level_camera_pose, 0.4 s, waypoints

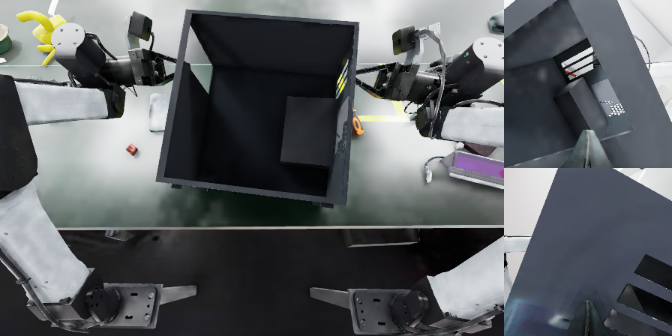R 214 321 375, -97 -1 26, 18 69 71, 0. L -149 328 411, 100 -2 9, 6 -68 -73, 0. Camera 554, 0 89 45, 100 0 0
R554580344403499526518569571000 L463582353600498509506432427000

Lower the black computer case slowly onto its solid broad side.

R545583349401498515509573568000 L473581358600498502500429429000
